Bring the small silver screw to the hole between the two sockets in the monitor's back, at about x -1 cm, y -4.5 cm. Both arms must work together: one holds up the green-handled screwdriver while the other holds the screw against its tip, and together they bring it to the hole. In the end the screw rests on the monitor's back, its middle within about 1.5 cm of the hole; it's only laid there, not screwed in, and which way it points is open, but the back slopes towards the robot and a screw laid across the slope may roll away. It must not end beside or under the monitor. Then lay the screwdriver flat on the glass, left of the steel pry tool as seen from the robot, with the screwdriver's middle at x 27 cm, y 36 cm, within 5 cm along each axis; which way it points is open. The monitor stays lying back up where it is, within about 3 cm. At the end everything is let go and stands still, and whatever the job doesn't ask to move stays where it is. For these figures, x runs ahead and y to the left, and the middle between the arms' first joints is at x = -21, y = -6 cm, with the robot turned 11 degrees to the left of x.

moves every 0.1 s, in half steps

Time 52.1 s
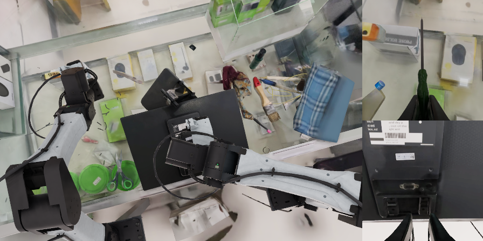C579 R517678261496598519596499527017 L420701320471576558592505539010

L495504544517508497490
L501502537517508497490
L501498537519506498490
L501494535519506498490
L502496529517506495490
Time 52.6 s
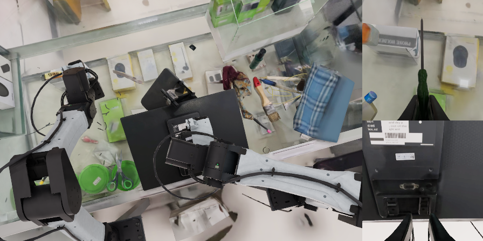C579 R517678261496598519596499527017 L420705323471576559592504539010

L503498525515506497490
L504502521513506497490
L504508519511506496490
L505508515511506496490
L506508511509506496490
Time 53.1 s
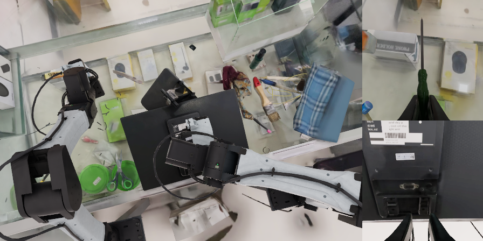C579 R517678261496598519596499527017 L419706325471573562592504539010

L506508509507506495490
L507508506505506495490
L507508506505506495490
L507508506505506495490
L505508503505506495490
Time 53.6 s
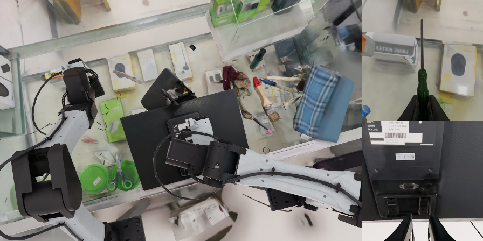C579 R517678261496598519596499527017 L419706325472572563592502539010

L504508501503504496490
L504508499
L504508499
L503506496
L503506495
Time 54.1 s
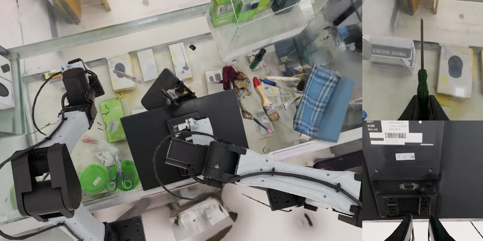C579 R517678261496598519596499527017 L419706326473571565593501537010

L501508494
L501506494
L501506494
L501506494
R505504485495494497500 L503506495
R510508469489490496500 L503506495
R519514447479480492500 L501506496
R527520426470474488500 L501506496
R532522423468472487500 L501506496
R533518427470474488500 L501506496
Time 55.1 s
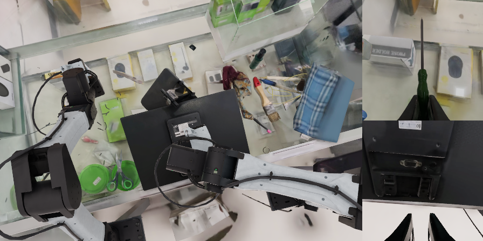C579 R519680253499600507593499537017 L419706326473571565593501537010

R525510448480438490500 L501506496
R519504465487402493500 L501506496
R515502478493372494500 L501506496
R513502484495356497500 L501506496
R513500486495346497500 L501506496
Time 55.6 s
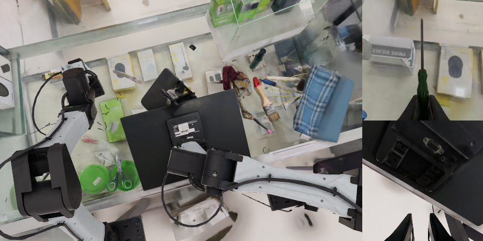C579 R521681249500600502555498583017 L419706326473571565593501537010

R513502486496342497500 L501506496
R513500486496340497500 L501504496
R513500488496340497500 L500504498
R511500488496338497500
R511500488496338497500
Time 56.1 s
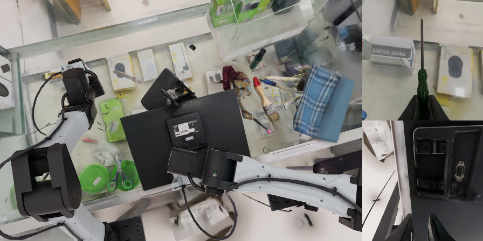C579 R521681250501600502466499594017 L419706326473571565593501537010

R511500488496338497500
R511500488496338497500
R511500488496338497500
R511500488496338497500
R514510482496372497500
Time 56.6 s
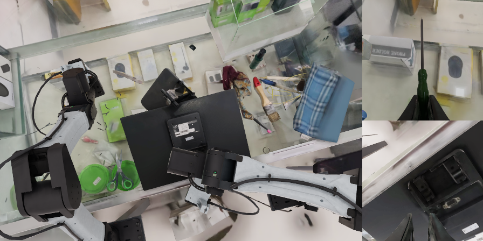C579 R521682250500600502404500529017 L419706326473571565593501537010

R515522475496408497500
R519538465496430499500
R518546461498442502500
R512530470497458504500
R505524476497470505500
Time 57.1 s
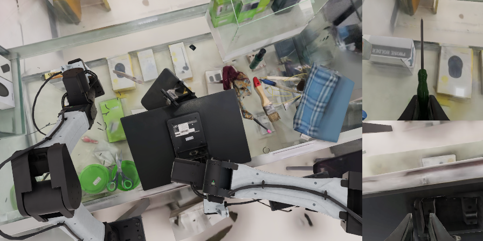C579 R524690245504600501401504489017 L419706326473571565593501537010

R499520484498478508500
R506524483497482505500
R505522485497488504500
R502518488497492504500
R502518488497494504500
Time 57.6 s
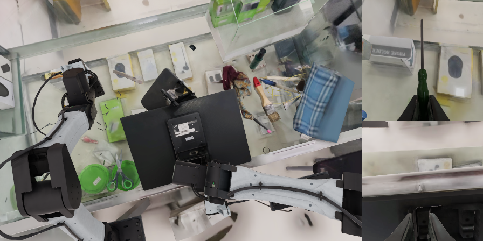C579 R523694244501600501402501482017 L419706326473571565593501537010

R507520487
R511522488
R510522490
R510520490
R510516490
